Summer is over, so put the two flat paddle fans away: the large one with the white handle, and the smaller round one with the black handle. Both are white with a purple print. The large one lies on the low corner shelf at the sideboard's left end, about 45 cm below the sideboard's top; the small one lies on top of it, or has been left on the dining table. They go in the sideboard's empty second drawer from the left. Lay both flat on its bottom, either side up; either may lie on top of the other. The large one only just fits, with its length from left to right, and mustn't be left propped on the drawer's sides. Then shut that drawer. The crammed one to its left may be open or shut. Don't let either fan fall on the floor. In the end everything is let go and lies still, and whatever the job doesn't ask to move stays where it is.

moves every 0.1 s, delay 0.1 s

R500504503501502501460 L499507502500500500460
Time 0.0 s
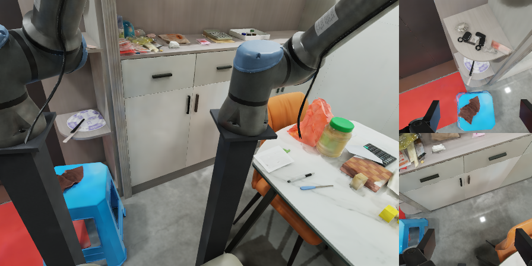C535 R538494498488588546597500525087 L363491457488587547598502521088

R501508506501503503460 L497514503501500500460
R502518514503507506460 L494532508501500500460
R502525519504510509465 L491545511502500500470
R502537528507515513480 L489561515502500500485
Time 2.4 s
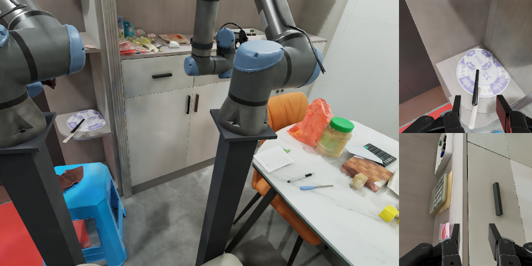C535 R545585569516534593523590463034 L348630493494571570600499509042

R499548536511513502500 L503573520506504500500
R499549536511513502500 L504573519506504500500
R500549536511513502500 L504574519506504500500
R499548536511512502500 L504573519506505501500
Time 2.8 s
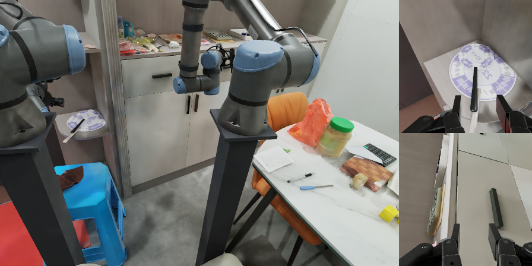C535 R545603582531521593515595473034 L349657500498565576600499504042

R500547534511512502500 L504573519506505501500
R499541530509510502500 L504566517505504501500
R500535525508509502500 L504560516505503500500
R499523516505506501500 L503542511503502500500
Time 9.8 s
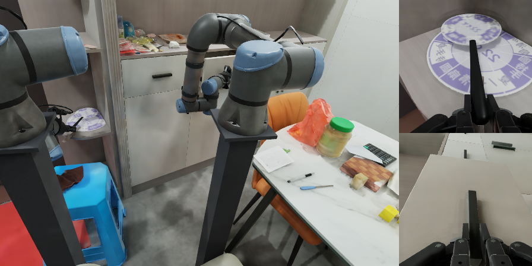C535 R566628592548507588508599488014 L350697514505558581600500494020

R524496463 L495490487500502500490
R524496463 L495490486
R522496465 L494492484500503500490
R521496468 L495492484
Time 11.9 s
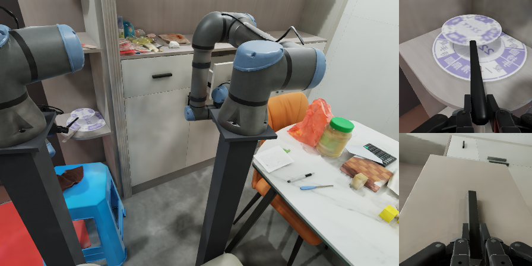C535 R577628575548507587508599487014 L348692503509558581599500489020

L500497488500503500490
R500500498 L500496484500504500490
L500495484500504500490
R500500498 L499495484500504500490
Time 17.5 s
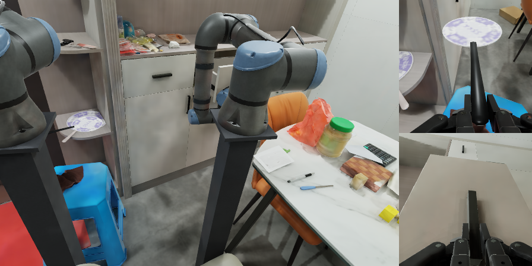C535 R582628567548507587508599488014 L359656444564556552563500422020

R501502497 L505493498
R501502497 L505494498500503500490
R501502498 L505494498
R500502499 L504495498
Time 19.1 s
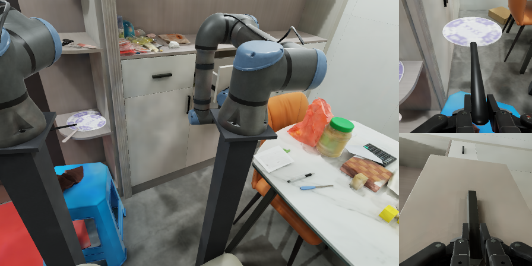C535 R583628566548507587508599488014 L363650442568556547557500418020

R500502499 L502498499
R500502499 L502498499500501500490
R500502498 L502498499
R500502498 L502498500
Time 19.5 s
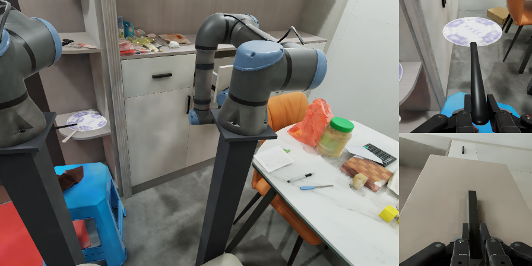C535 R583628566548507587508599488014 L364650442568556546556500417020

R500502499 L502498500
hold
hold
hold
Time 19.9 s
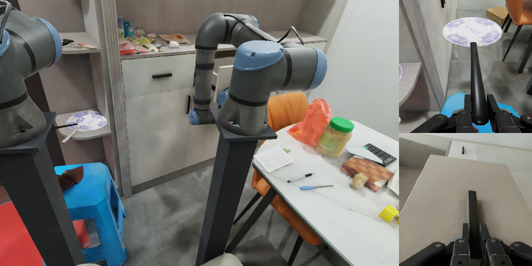C535 R583628566548507587508599488014 L364649442569556546555500417020

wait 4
R500502500500500500525 L506496502
R500502500500500500525 L511492505
R499502499499500500525 L524480512501501499490
R498502498499500500513 L533472517
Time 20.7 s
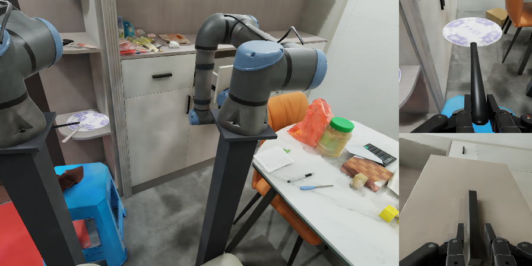C535 R583628566548506587508599488031 L367647443569556546555500417020

R494500494 L546462522
R490498491 L551459524
R485491483498500498500 L555456526500500499490
R483483479495500497500 L554456526
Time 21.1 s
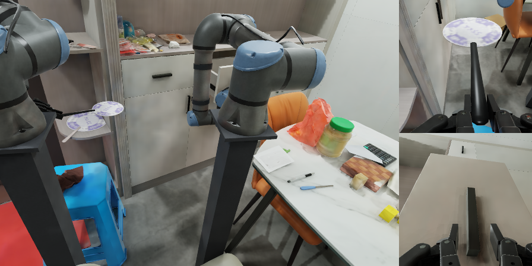C535 R580628563548507587508599487038 L384633451570555546555500416020

R485468477490499495500 L554456526501500499490
R488459479487497494500 L554455526
R491453485481494495500 L555455527
R492453491477491496500 L555455527501500499490
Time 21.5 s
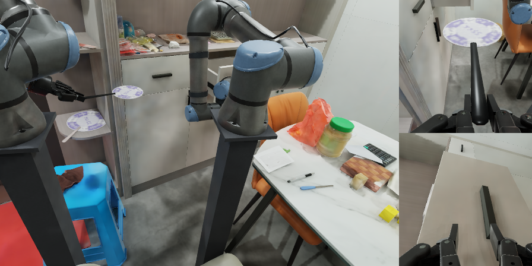C535 R575617555547516587515595474038 L403617461570554546555500416020

R493455498474488499500 L555458527
R494457501473485501500 L556460528
R494459504472485502500 L558466532500498500490
R494459503471485502500 L560471534
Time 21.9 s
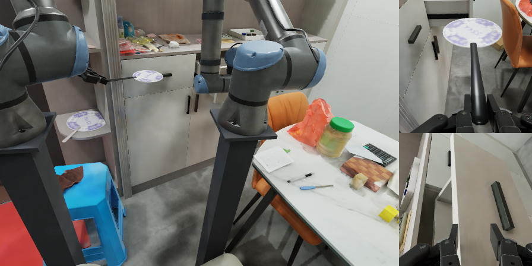C535 R572601554533545583523582447038 L424601471571553547555501417020

R493460504472485501500 L562478537500497499490
R493460505472484502500 L563482539500497499490
R491463512472484502500 L563485540500496499490
R490465518472485502500 L563484539499497500490
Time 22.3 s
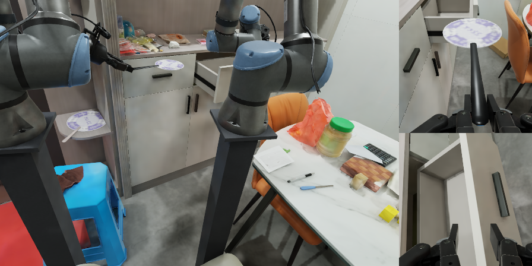C535 R569588556517573566535558426038 L446593485569552550558500419020

R487471527472485501500 L563483540499497500490
R486474531472485501500 L563483540500497500490
R485477535472484501500 L563483541501496500490
R485478536472485502500 L563484540500496500490
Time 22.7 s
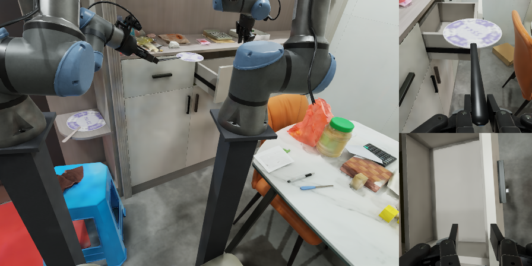C535 R564577565505593537550530419038 L469587500567552553562500421020

R486482533474486501500 L563484540500497500490
R487484529477488501500 L562485540500497500490
R492489519484491500500 L560490543
R494493513489494501500 L559494545499498500490
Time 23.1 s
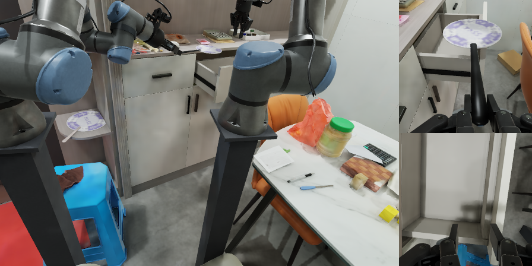C535 R559570577500600506563505423038 L492581516565552556565501424020

R498497506495498500500 L557500549
R499499503 L556504551
L554507553
L554508553
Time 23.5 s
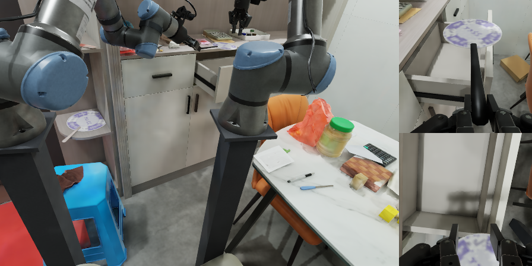C535 R558569579500600499566500425038 L512580534564553556566500425020

L554508553
L554508553
L550507549
L547507545
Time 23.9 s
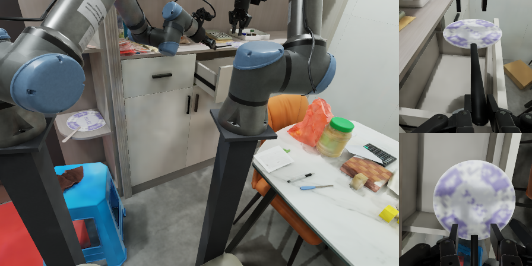C535 R558569579500600499566499425038 L532582554564553556566500425020

L538506535
L532505528
L520503516
L513503510
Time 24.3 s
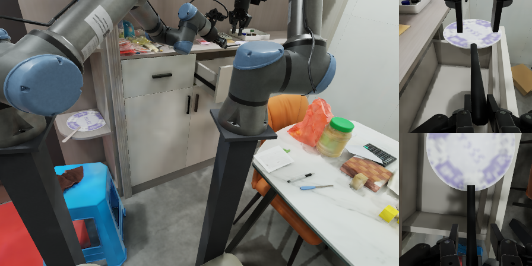C535 R558569579500600499566499425038 L545583567564553556566500425020

L505503503
L502502501
L501502499
hold
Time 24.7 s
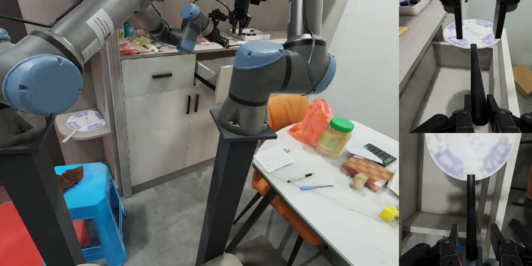C535 R558569579500600499566499425038 L547584569564553556566500425020

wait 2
R500504501
R500508501
R500519501
R500528500
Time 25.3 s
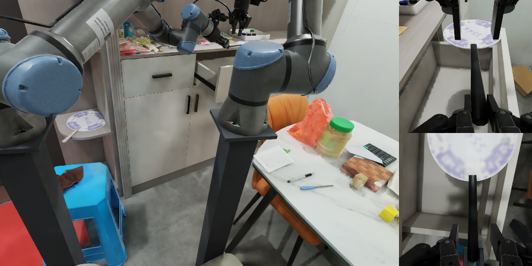C535 R558571579500600500566500425038 L547584569564553556566500425020

R500532500
R499531500
R499526500
R500521500
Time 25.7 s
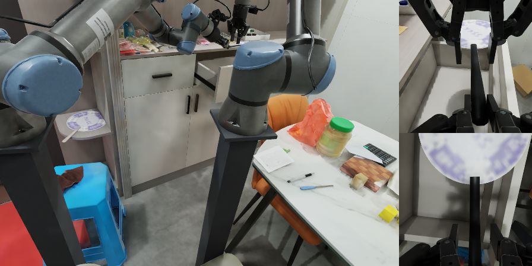C535 R558581579500600500566500425038 L547584569564553556566500425020

R501514500
R501510500
R500505500
R500503499
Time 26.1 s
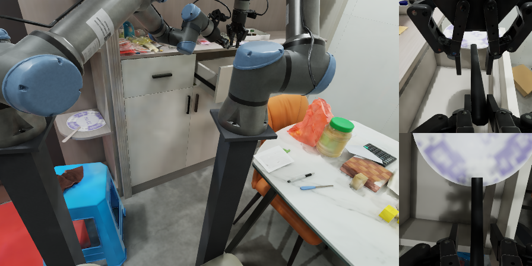C535 R558585579500600500566500425038 L547584569564553556566500425020

R500502499
R501502499
hold
R500501500500500500462
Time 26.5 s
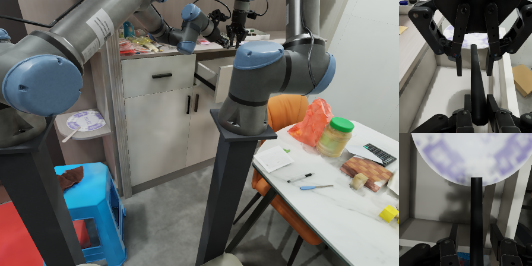C535 R558586579500600500566500425038 L547584569564553556566500425020

R500501500500500500462
R500501500500500500465
R500500500500500500480
R500500500500500500485
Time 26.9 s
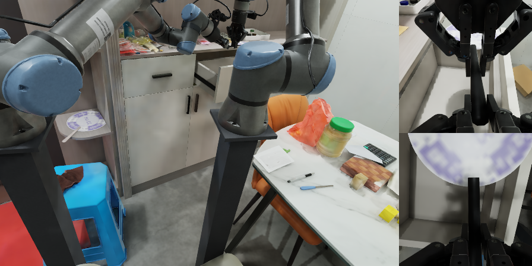C535 R558586579500600500566500425016 L547584569564553556566500425020

R500500500500500500485
R500500500500500500485
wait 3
L500500500500500500522
L500500500500500500522
L499499498500500500522
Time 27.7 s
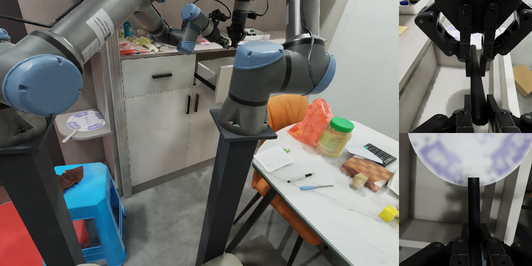C535 R558586579500600499566499425016 L547584569564553556566500425024

L497499498500500500515
L490497491
L483493487
L470492476
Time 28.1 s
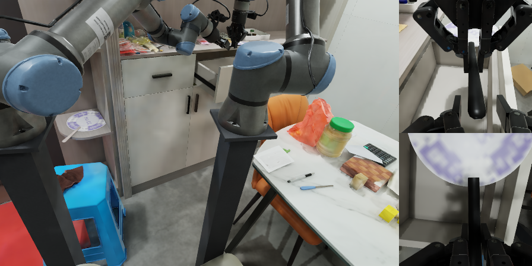C535 R558586579500600500566499425016 L546584567564553556566500425042

L462492469
R500503502 L453491459
R500507503 L450491454500500501500
R501516508500503500490 L447492449499500502500
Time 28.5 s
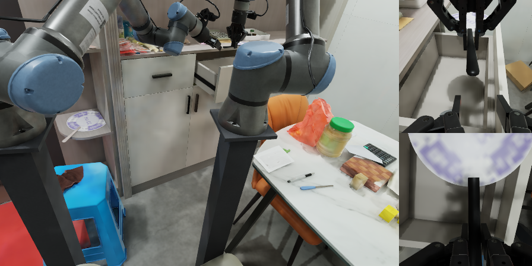C535 R558587579500600499566499425016 L532583554564553556566500425042

R501523510500505500490 L446492447
R502533514500507500490 L445493446499499502500
R502538516500508500490 L445494446499499502500
R502543515500507500490 L444496448499500502500
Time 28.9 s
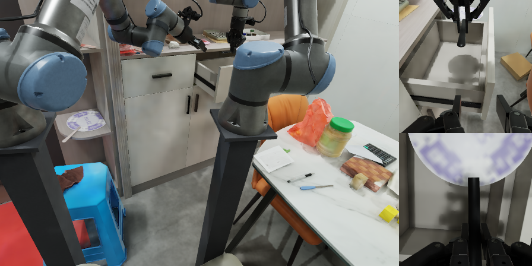C535 R558596583500600499561499421016 L512581534562556555566500425042

R502545513500506500490 L442499449499501501500
R501547508500503500490 L439505453499502501500
R501548506 L438509456500502501500
R500550503 L436513459500503500500
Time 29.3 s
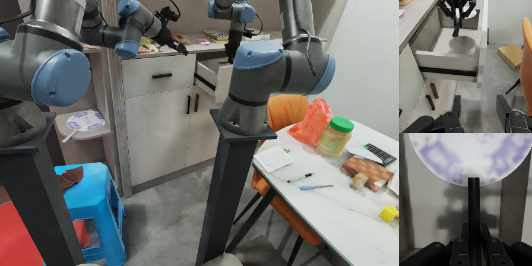C535 R558613587500600499556499417016 L491582515562558553565500424042

R500551501 L436514459500503500500
R500549501 L435515460500503500500
R499547501 L436515459501503500500
R499541501 L436516459501503500500
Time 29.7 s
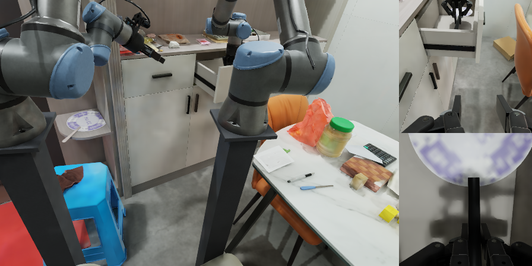C535 R558631588500600499556499417016 L468588499564558550562499421042

R499536501 L436515460501504500500
R500527501 L435516460500504500500
R500521501 L435516460500503500500
R500514501 L441515463500502500500
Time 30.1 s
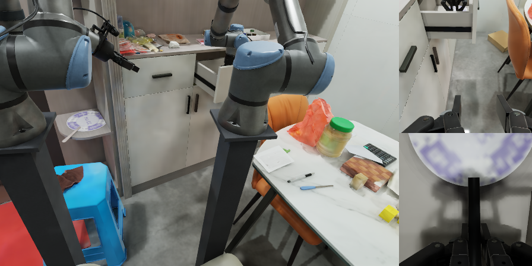C535 R558643588500600499556499417016 L445594484567557547558499418042

R500511501 L447513466501502501500
R500507501 L462509476
R500505500 L474506483501502500500
R500502500 L489503493
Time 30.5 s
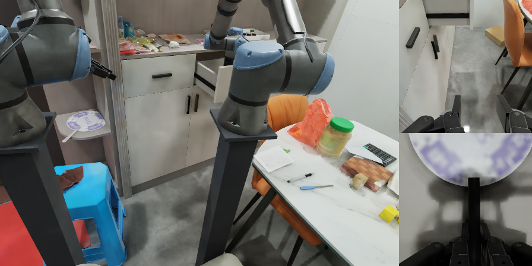C535 R558647588500600499556499417016 L427599473568557546556500417042

L495500497
hold
hold
hold
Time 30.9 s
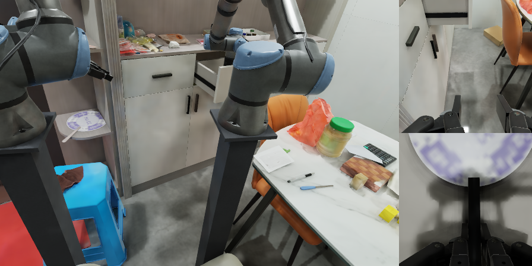C535 R558647588500600499556499417016 L425599471569557545555500416042

hold
R500500500500501500523 L494505497
R500500500500501500523 L489509495
R500499500500501500523 L476520489
R500497500500500500512 L467527484
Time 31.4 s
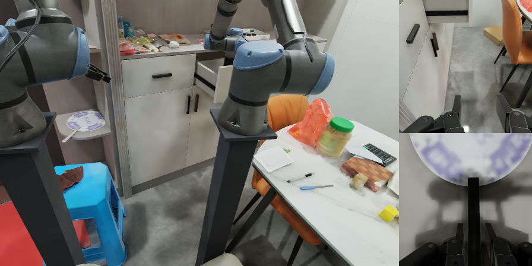C535 R558647588500600499555499416032 L423601470569557545555500416042

R500489500 L454537478
R500481501 L449541476
R500463502 L445544474
R500452501 L446544474
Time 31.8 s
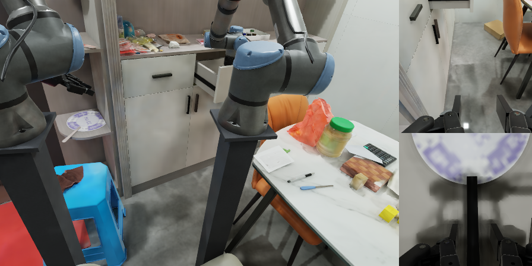C535 R558644588500600499555499417038 L406614462569557545555500416042

R500437501 L446544474
R500431501 L446544474
R500426501 L446544474
R500426500 L447544474
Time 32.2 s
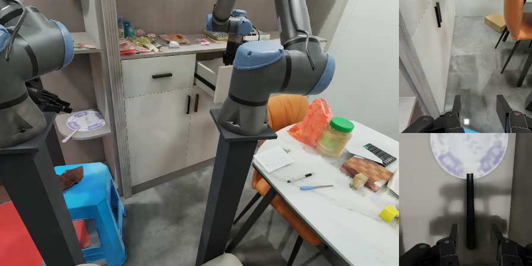C535 R558622588500600499555499417038 L386630453569557545555500416042

R499426497501498501500 L448546477500498500500
R499425494501497501500 L448547480500496500500
R498427488501494500500 L452551490500491500500
R499430483500493500500 L454553497500487500500
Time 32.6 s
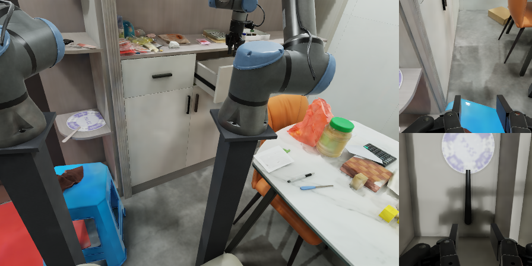C535 R558596586499600499557500418038 L367647445567557547558500418042

R498437482501492500500 L460557509500481500500
R498445483500493500500 L462558516500478500500
R498461488501495500500 L472555530500476500500
R499472492500497500500 L479549539500477500500
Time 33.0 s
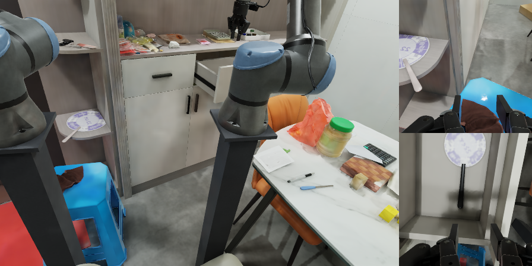C535 R557575580500600499565499424038 L352668448553558562575500434042

R500486497 L491542553500478499500
R500493498 L497539560500479499500
R499497501 L503536565500480499500
R499497501 L503535565500480500500
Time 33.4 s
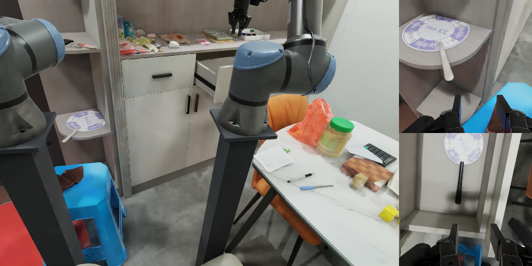C535 R557570578500600499566499425038 L347684467534558574591500458042

R500497501 L504531560500482500500
R500497501 L503528554500483499500
R500498501 L503520537500488499500
L502514525500492499500
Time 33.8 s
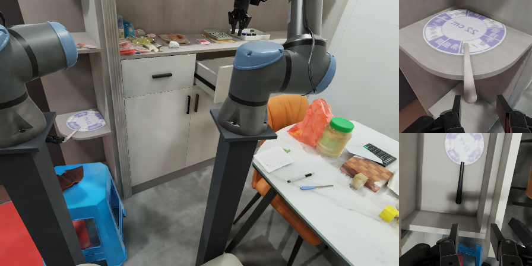C535 R557570578500600499566499425038 L348694487518558580597501477042

L502507510500497500500
L501503504
hold
hold
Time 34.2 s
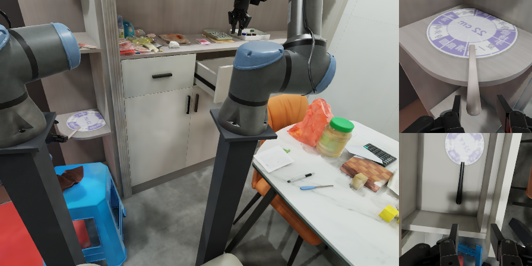C535 R557569578500600499566500425038 L348697493513558581599500484042

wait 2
L499503501
L499505503
L499510507
L500513509500501500500
L501515511
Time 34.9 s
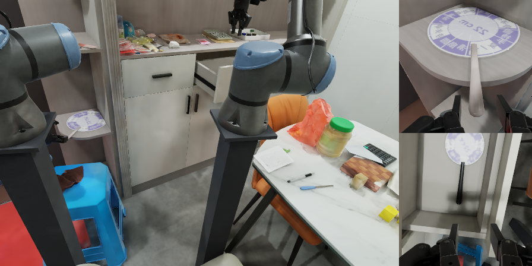C535 R557569578500600499566500425038 L347699495513557581599500484042

L502515511
L503513510
L503512509
L502509506
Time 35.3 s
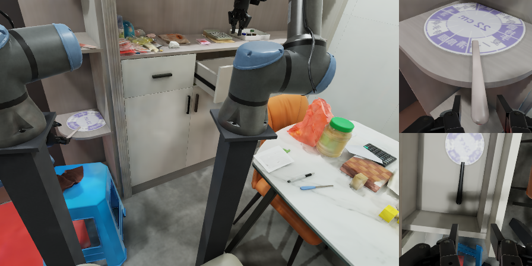C535 R557569578500600499566500425038 L348704499513557581599501483042

L502507504
L501504501
L502502501
hold
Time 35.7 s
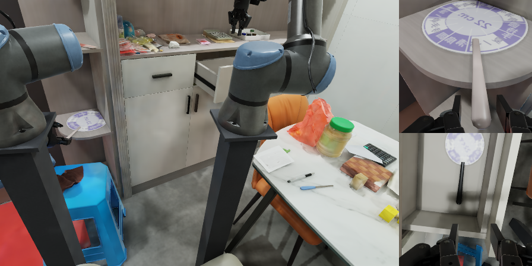C535 R557569578500600499566500425038 L348706500513557581599501483042

hold
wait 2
L500501500500500500460
L500501500500500500460
L500500500500500500460
